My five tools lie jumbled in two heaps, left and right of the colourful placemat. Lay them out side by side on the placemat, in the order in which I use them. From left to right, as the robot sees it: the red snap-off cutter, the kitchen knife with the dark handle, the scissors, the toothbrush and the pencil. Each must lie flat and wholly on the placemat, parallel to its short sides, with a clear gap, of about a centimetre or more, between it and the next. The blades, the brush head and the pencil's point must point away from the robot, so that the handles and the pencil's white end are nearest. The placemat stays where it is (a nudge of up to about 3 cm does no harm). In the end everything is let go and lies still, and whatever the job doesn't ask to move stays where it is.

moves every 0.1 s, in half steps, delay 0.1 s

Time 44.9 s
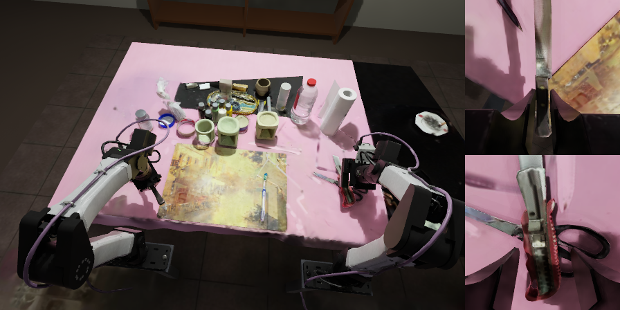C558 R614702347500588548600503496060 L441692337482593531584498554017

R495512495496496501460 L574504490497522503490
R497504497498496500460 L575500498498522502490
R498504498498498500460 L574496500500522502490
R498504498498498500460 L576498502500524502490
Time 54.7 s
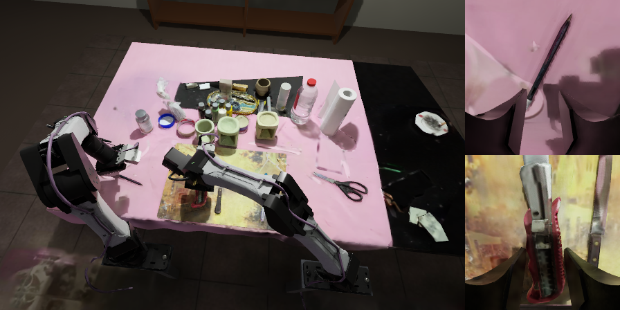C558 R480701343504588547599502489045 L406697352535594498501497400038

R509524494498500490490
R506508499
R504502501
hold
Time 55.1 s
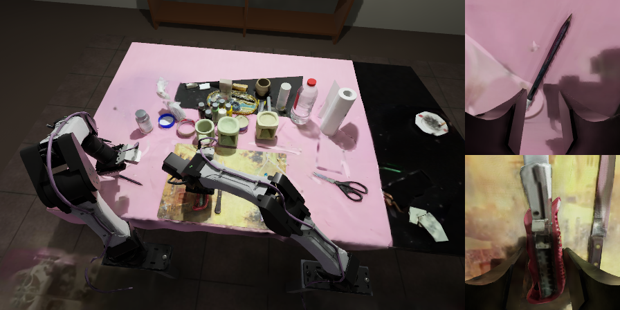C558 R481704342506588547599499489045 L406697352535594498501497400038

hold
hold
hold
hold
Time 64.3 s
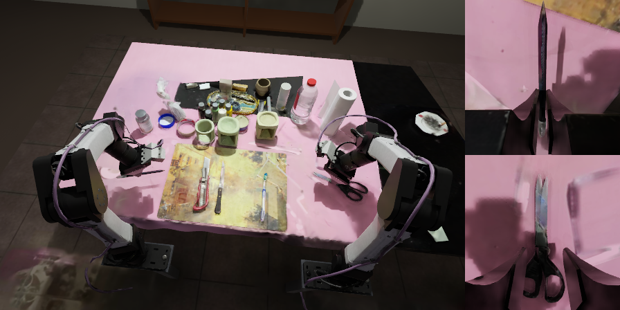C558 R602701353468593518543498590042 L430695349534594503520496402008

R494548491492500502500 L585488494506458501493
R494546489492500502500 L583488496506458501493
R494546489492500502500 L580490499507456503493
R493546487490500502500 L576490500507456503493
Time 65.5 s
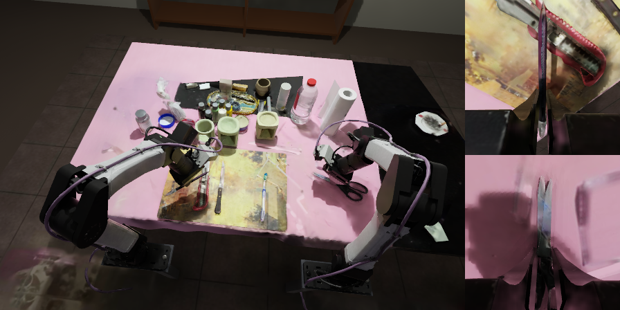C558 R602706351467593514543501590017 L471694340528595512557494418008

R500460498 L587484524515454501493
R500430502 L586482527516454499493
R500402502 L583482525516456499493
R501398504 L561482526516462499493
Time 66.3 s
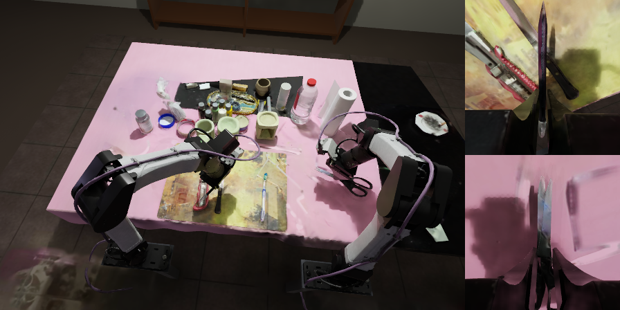C558 R603699352468594513543502590017 L496694338521596520577497437008

R497454497 L586484512512458499493
R498454498 L580484511513458501493
R498458500 L577486508511458502493
R498470502 L575488504509458504493
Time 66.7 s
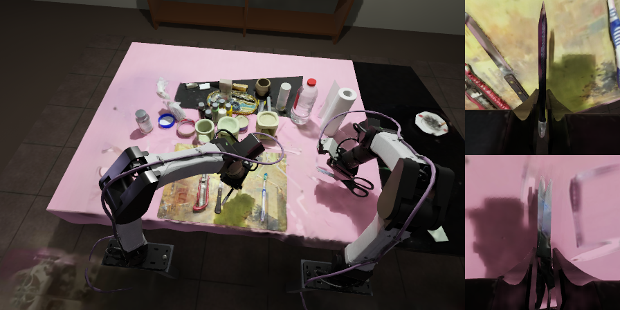C558 R602694352468594514543501590017 L514693338519595526586497450008

R498488500 L574490502509458504493
L574490502509458504493
R500504498 L572490503509458504493
R500504502 L572490501510460506493
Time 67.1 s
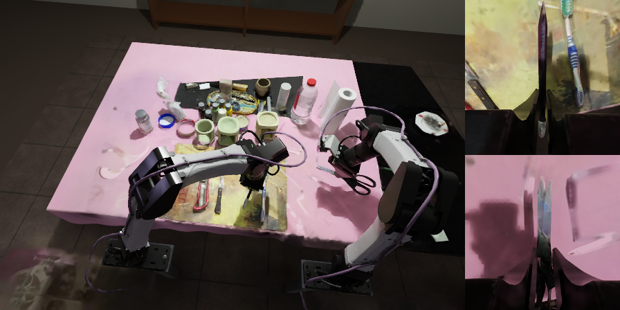C558 R602692351468594514543501590017 L530693336515595528593496464008

R500504502 L570492501510460506493
R500504502 L565494498510460508493
R500504502 L553514499508464509493
R500504502 L537528500508468510493
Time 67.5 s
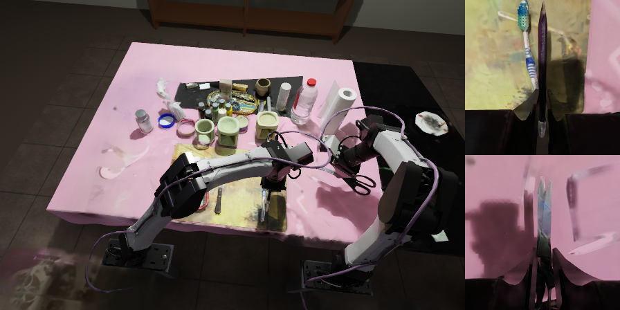C558 R602692351468594514543501590017 L545693335511595531597495478008

R500504502 L515532503508474510493
R500504502 L500534508508480510493
R500504502 L492528512510486506493
R500504502 L495524515511490504493
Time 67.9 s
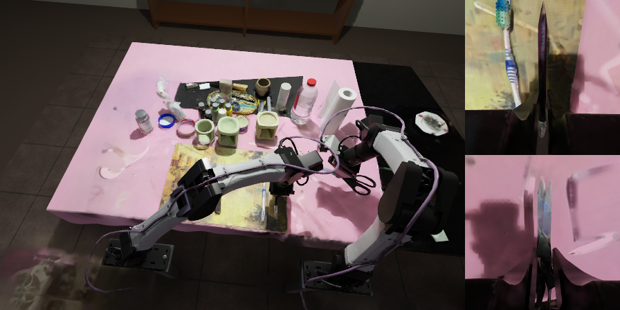C558 R602692351468594514543501590017 L548699333506595530599499486008

R500504502 L497526515513494503493
R500504502 L499526516513494503493
R500504502 L501526516513496501493
R500504502 L501526516513496501493
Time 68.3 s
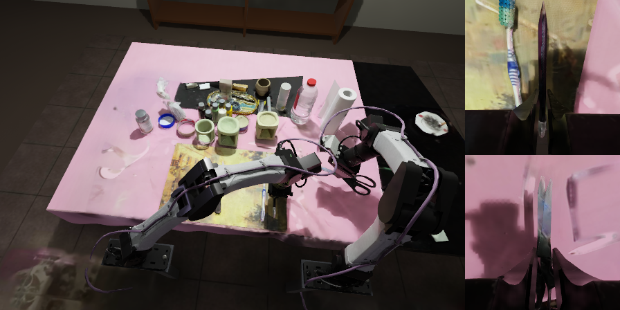C558 R602692351468594514543501590017 L547702333504596529599500487008

L499528516513496501493
R500504502 L501524516513496501493
L504522518513496501493
L504516518513496501493
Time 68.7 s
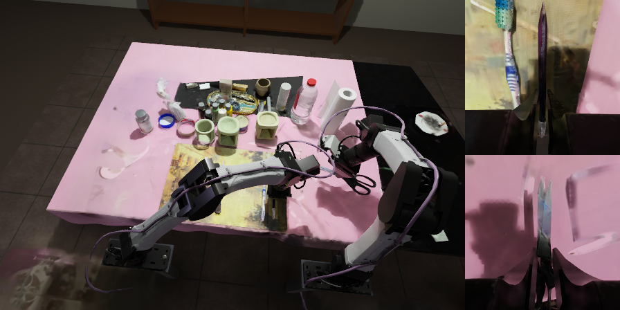C558 R602692352468594515543501590017 L547704333503596529599500487008

L501514516513496501493
L499512516513496501493
L499510515513496501493
L501506512511496502493
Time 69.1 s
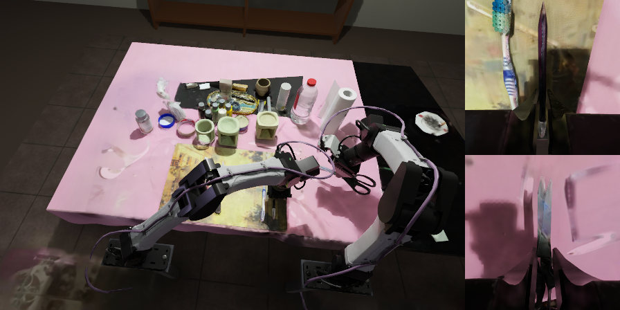C558 R602692352468594515543500590017 L547706334503595531599501488008

L502502510508498500493
L501502506
hold
hold
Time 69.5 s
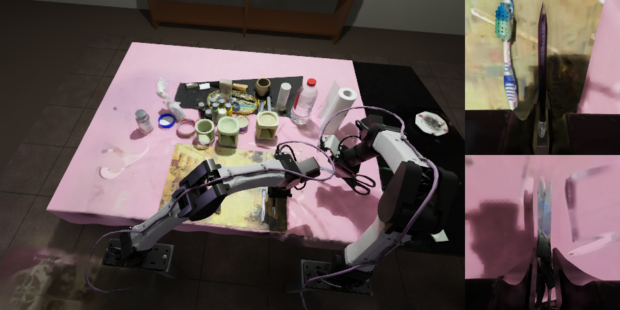C558 R602693352468594515543501590017 L547706335503594535599501489008

hold
hold
L498500498498500500522
L500500498498500500522
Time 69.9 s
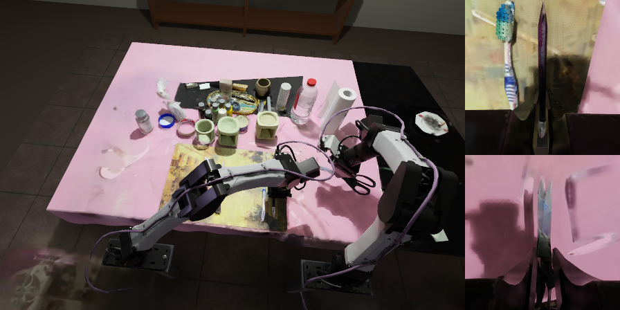C558 R602693352468594515543501590017 L547706335503594535599501489009

L500500498498500500518
hold
hold
hold
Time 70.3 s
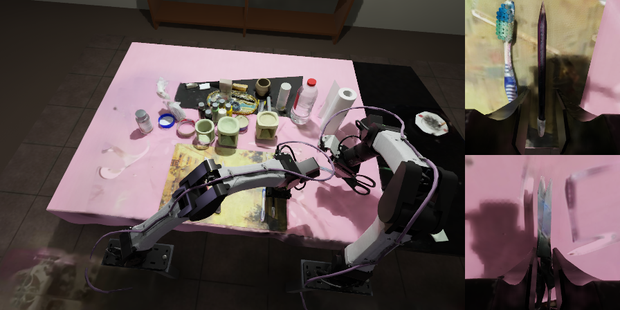C558 R602693352468594515543501590017 L547706335503594535599501489029

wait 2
L504470499
L504442499
R484500499500508500490 L494416499
R467500499500516500490 L477404497
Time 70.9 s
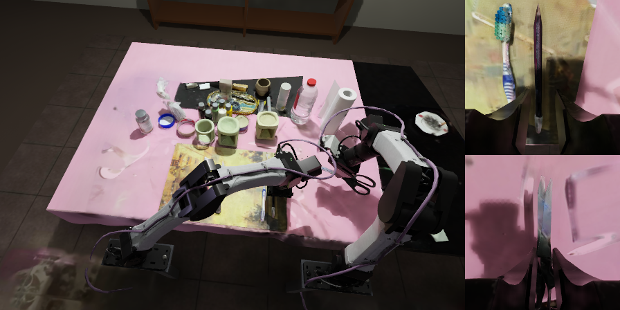C558 R602693352468594515543501590017 L549703336504593536599500489029

R457498499500520500490 L462406494
R443490500502530500490 L438414495498500502505
R436480506506540499490 L420416497500502498505
R426472508510546498490 L400426501500502498507
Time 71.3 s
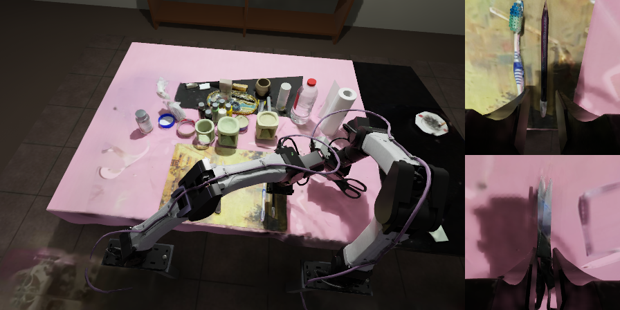C558 R592696350469594512552506585017 L542696333499594534599505489033

R422464511512550497490 L409434516502500491500
R425464514514554499490 L417448522504502489506
R425468514512556499490 L420460517504504489500
R427470514512558499490 L421460513504506489506
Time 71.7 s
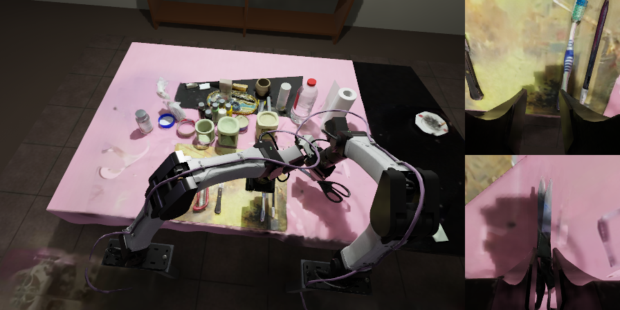C558 R578695350474595518568504574017 L525691335497594533599506491040

R425470514512558499490 L423458515503506487500
R425468514514558499490 L423458515503506487507
R425466514514558499490 L421460515503506487505
R426466516515558501490 L421464513504506489506
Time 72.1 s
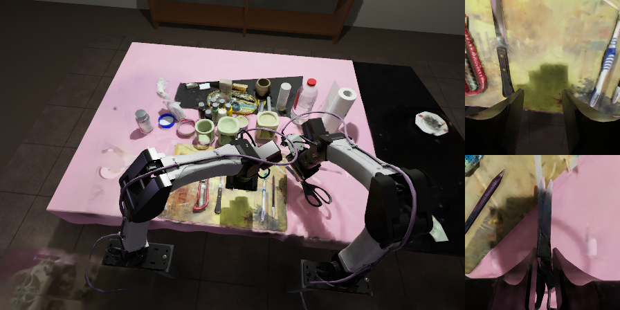C558 R565695349480596522581503559017 L513689335497594533599506491047

R426466518515558501490 L419464511504506489500
R423464525515558501490 L419466511504506489506
R421466531515558503490 L416468510504506491500
R420474528511558502490 L418470510504508491506
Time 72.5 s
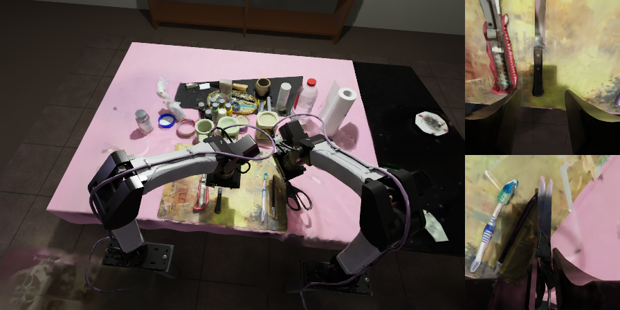C558 R550693349488595529593500537017 L497687336498595533600504493055

R424482518506558501490 L418472508504508491500
R425484514506558499490 L416474508504508491506
R426482510506558499490 L415474506505508493500
R428484509504558499490 L415476506505510493507
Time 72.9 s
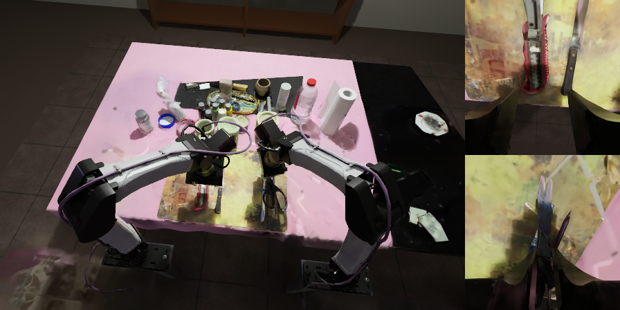C558 R535692350495594533599500515017 L482685337499594533600503494062

R430488507503556497490 L417476504503510493500
R442508506503552497490 L415478504503512493506
R454528504502548498490 L417480504503512495500
R478546503501536496490 L414482500503512495506
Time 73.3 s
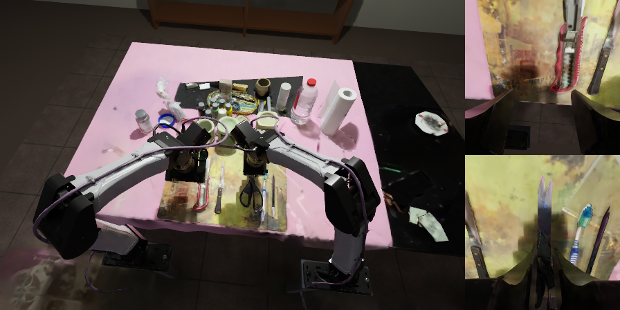C558 R524694351501594534600501495017 L470683339500594533600502494068

R493554508503524495490 L416482498503512495500
R501540512506516499490 L413482496503514495506
R503532514508510500490 L415484496503514495500
R501522514506506501490 L414486492502516498506
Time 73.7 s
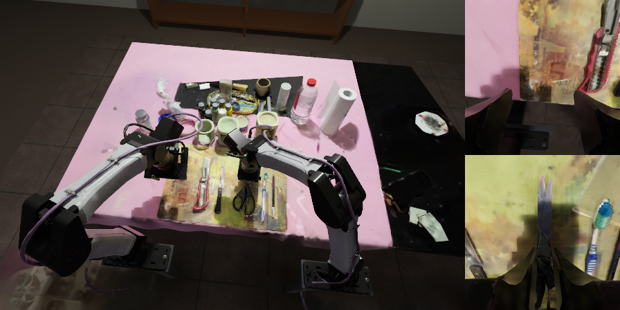C558 R522703350507595531599498484017 L454681341500594534600501496076

R501518514506504499490 L418488489500516498500
R501510512506502499490 L446490487500516498500
R503506512506502499490 L454490485500518498500
R504502509 L460490484501516496500
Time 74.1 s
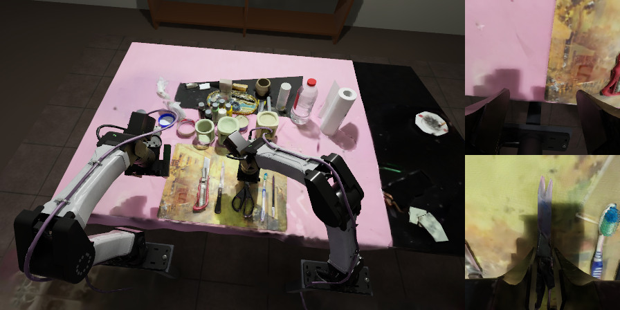C558 R521705350507594532599499483017 L443681342500594534600502494080

R506502509 L454490485501512496500
R506502507 L464490485503512495500
R506502507 L474490485501514496507
R506500507 L481490486502512498507
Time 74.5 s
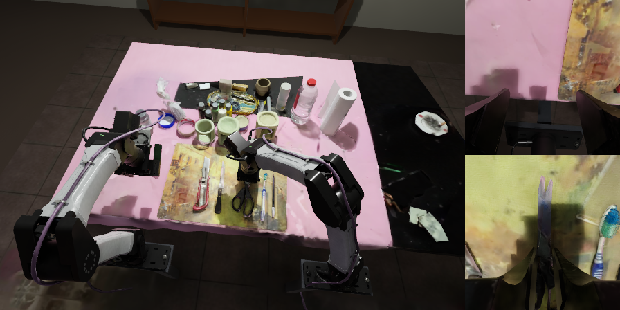C558 R522705351507594533599499483017 L436680342501594534600501494081

R503500505 L483490487503510497505
R503500503 L485490489503510497500
L484488491503508495500
L486488491503508495500
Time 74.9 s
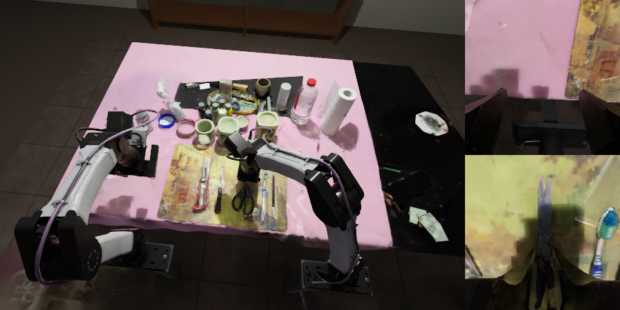C558 R522705351507594534598498483017 L432680342501594533600501492086

L486488491503508495500
L492488493503508497500
L497486495505508497500
L501488494505506497500
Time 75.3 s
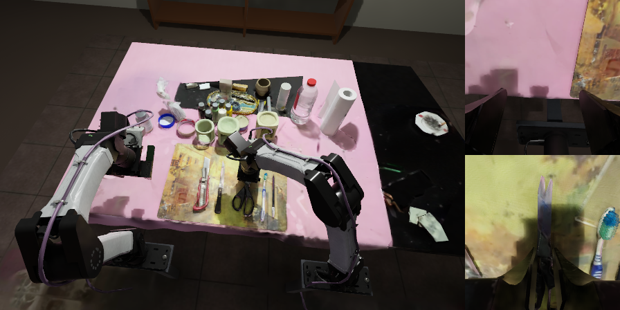C558 R522705351507594534598498483017 L430680341502595533600501491086

L503488493505506497500
L503488493505504497500
L503488493503504495500
L503488493503504497500
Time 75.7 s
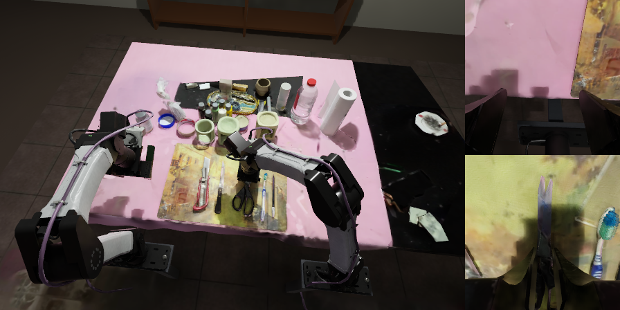C558 R522705351507594534598498483017 L430680341502594533600501491086

L503492495
L502494498
hold
hold
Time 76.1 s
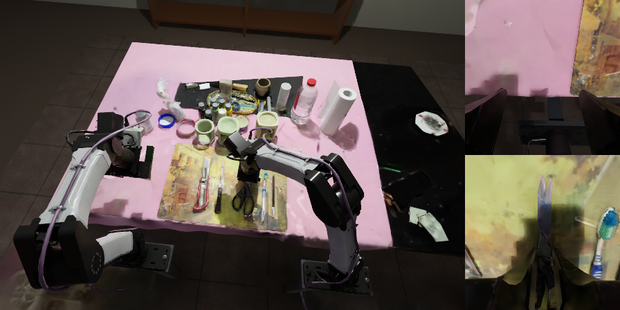C558 R522705351507594534598498483017 L430679340504594534599500489086

hold
hold
R500498500500500500522
R500498500500500500522
R500498500500500500519
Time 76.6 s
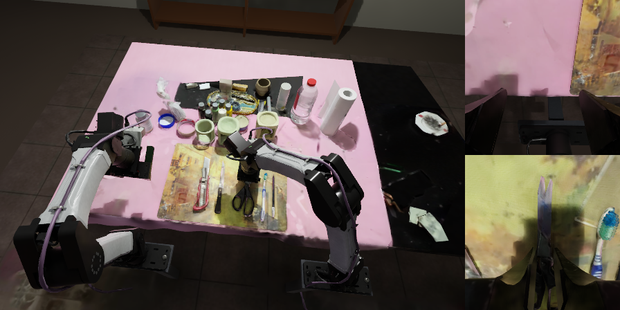C558 R522705351508594534598498482038 L430679340504594534599500489086

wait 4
R499474496
R499448496
R507408494
R513370493
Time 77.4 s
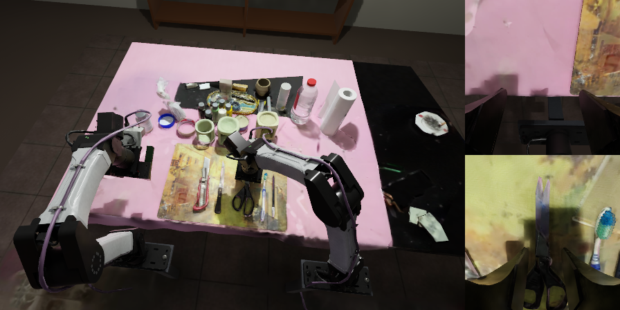C558 R522704351509594534598497482038 L430679340504594534599500489086

R539374479501500504508
R560392467501498504508
R582424456500500502511
R593456447496496499506
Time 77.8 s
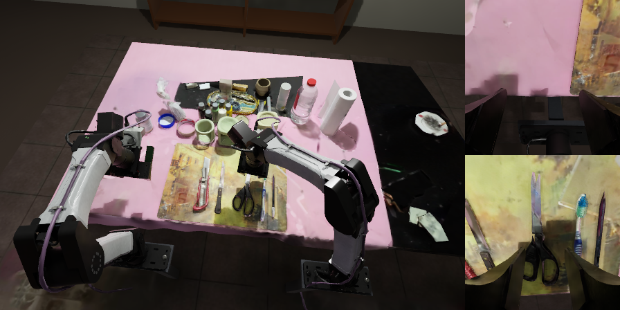C558 R528688349507593536598500480048 L430679340504594534599500489086

R589472446493494497510
R582470452496492501507
R578466454498492502510
R576464455501492504506
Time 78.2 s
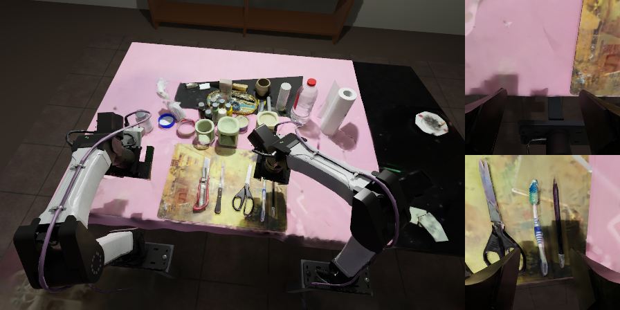C558 R543687342511594533598497478060 L430679340504594534599500489086

R573464458501490506510
R573468458501490506507
R571470458501490504510
R569472459501490504506
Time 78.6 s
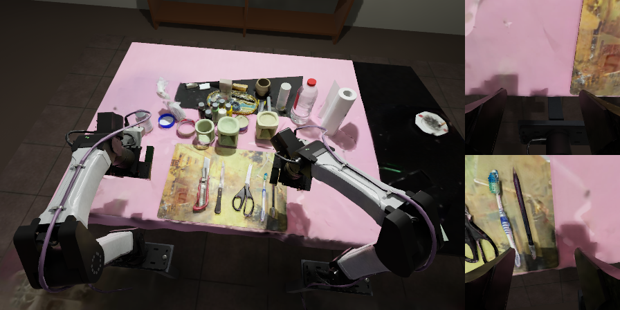C558 R556683336510593534597498477072 L430679340504594534599500489086

R546476468499488504500
R542480468497488503506
R538482467497488503506
R541484464497490503500
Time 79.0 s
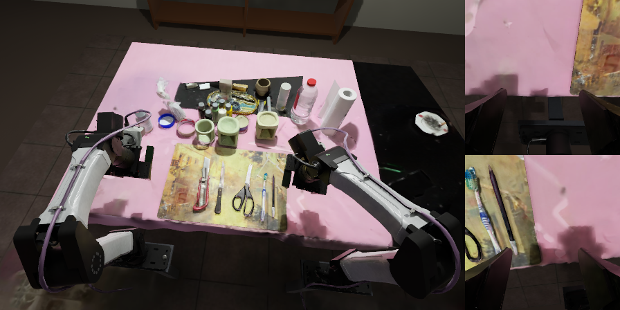C558 R563681333510593535598498478079 L430679340504594534599500489086

R534484466497490503500
R527484472498490502505
R521488473497490503505
R519488475497490503500
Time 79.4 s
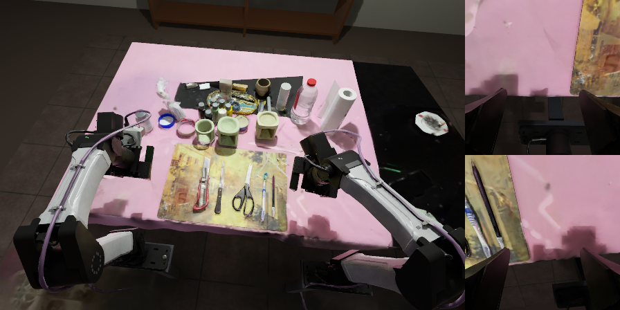C558 R568680330510593535598498478084 L430679340504594534599500489086

R517488476498490502500
R515488476499490504500
R515488476499492504500
R516488478499492504500
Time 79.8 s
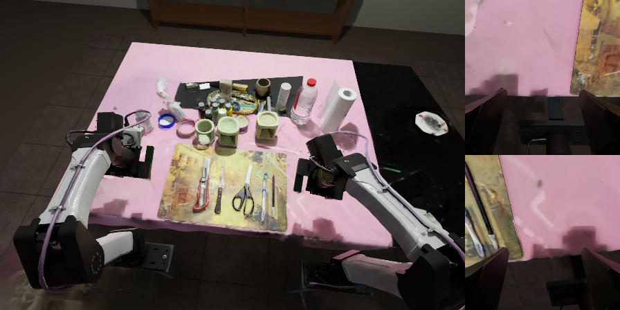C558 R571680329510593535598498479086 L430679340504594534599500489086

R510490481498492502500
R504490483498492502500
R499492486498492502500
R499490486499492504500
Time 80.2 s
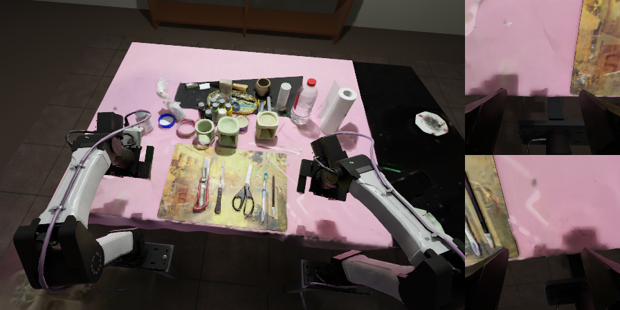C558 R573679328510593535598498479086 L430679340504594534599500489086

R499490488499492504500
R499490488499492504500
R498492490498494502500
R498496492
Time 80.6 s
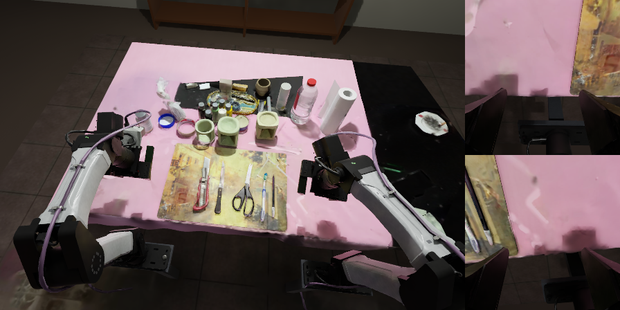C558 R573678327508593535598499481086 L430679340504594534599500489086

R499498496
hold
hold
hold
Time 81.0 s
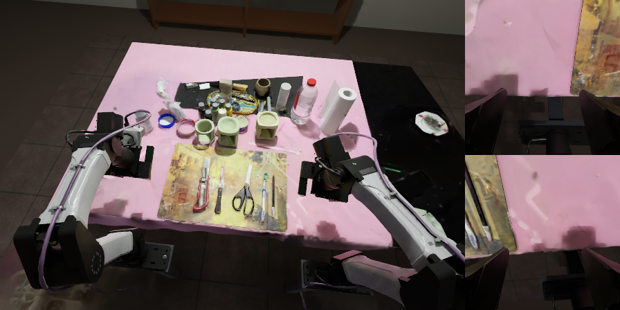C558 R573678326507594534598499483086 L430679340504594534599500489086

hold
hold
hold
hold
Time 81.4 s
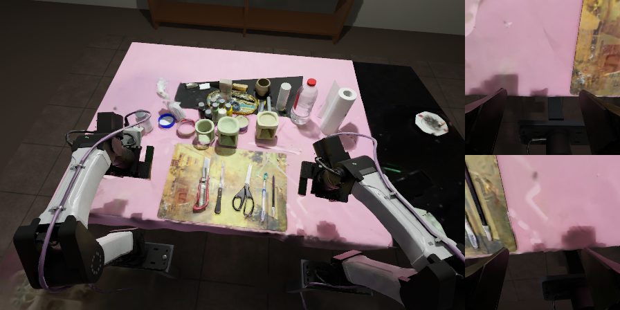C558 R573678326507594534598499483086 L430679340504594534599500489086

hold
hold
hold
hold
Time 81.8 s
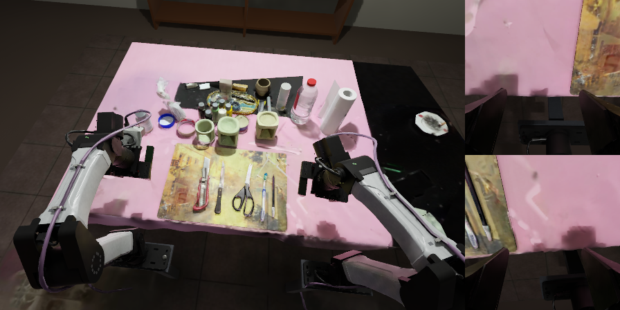C558 R573678326507594534598499483086 L430679340504594534599500489086

hold
hold
hold
hold
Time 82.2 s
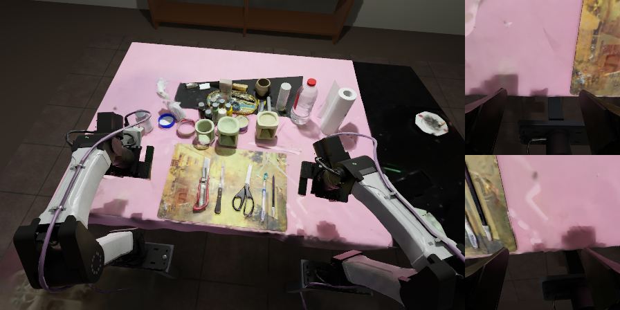C558 R573678326507594534598499483086 L430679340504594534599500489086

done
